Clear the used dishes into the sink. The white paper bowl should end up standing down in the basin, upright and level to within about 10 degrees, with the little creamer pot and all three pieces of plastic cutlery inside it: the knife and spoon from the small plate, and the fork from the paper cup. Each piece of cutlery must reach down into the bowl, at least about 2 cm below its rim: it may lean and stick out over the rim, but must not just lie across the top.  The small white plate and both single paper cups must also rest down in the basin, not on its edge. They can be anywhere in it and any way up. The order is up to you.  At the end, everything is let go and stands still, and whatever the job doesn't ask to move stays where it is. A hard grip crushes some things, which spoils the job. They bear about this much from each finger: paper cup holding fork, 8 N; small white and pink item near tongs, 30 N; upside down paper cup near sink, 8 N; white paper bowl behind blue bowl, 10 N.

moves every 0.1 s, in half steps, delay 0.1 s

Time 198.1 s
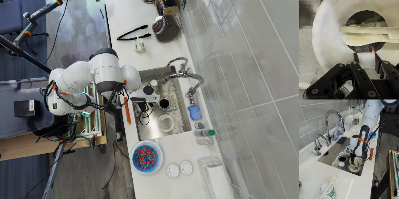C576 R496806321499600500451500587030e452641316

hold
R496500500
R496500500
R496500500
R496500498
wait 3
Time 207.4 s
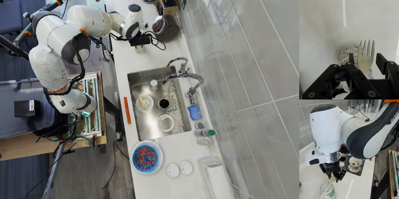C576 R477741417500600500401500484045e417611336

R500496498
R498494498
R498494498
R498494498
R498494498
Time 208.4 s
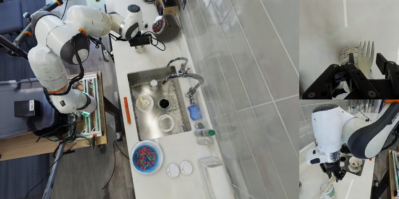C576 R477740416500600500401501485045e416611336

hold
R500500500498498502460
R500500500498498502460
R500500500498498502460
R500500500498498502469
R500500500498498502473
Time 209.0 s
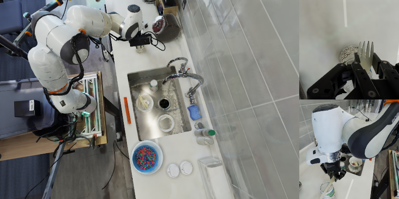C576 R477740416500600500401501485027e416611336

R500500500498498502473
R500500500500498502473
hold
hold
hold
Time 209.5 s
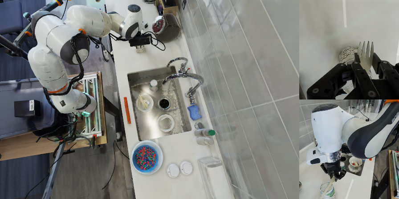C576 R476740416500600500401500485027e416611335

R502468500500500500490
R502434496498500500490
R504422474496500498490
R504420452494502498490
R504446425492502499490
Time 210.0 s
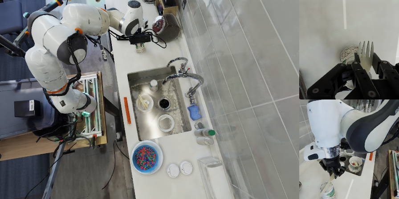C576 R478731414501600497401500484027e414609333

R503474407492502499490
R500494404492500499490
R500512400492500499490
R502520398492500497490
R504522399492500497490
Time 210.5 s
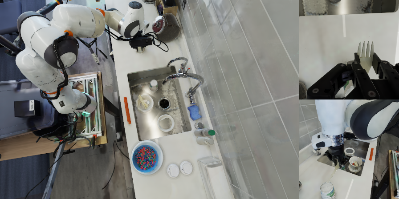C576 R480729398500600490401498484027e410605328

R506528401492500495490
R507530405492500495490
R507532409493498492490
R509536411495498492490
R509538411495498492490
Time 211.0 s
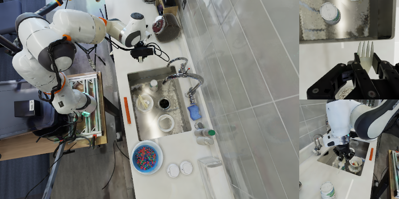C576 R481735382499598483401497485027e409604325

R509538413495498492490
R509538415495498492490
R509540415495498492490
R510538419497498492490
R510540417497498492490
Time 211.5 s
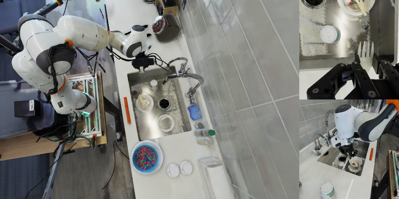C576 R483743363501597476401497485027e410604323

R510544417497498492490
R508544421495498492490
R508548421496500494490
R508550423496500494490
R510552427498502494490
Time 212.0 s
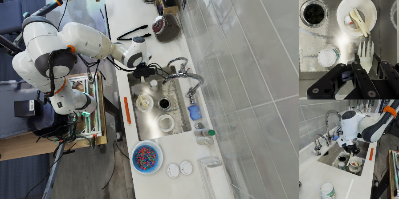C576 R485749346503595469402497483027e412604321

R510554427498502494490
R510556425497502492490
R510556427497502492490
R508556427498502494490
R506556429498502494490
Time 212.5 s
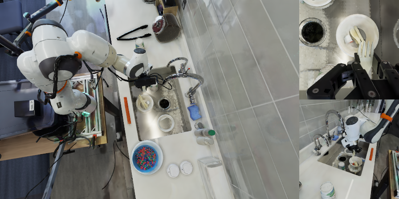C576 R488757330504593463402498483027e417606319

R509556431498502494490
R507558431498502494490
R507560431498502494490
R507560433498502494490
R507566435496502494490
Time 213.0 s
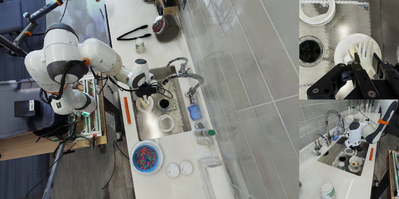C576 R489765314505590457402497483027e424610319

R509570437496502494490
R514572443496500494490
R514584453496500494490
R513590465496500494490
R512586477498502494490
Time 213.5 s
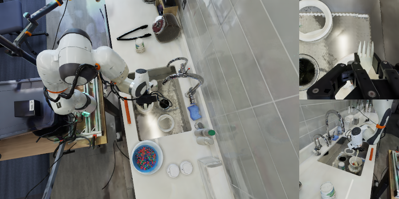C576 R490775300506587451402497483027e432617320

R509582493500500494490
R508574505502500494490
R507564511504500494490
R505556514506500496490
R505548514506500496490
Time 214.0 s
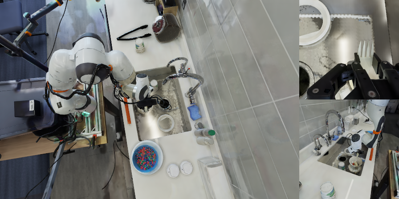C576 R491786298507585449402497483027e440626324

R503540512506502496490
R503536512506502496490
R501534512506500496490
R501534512506500496490
R499532512506500496490
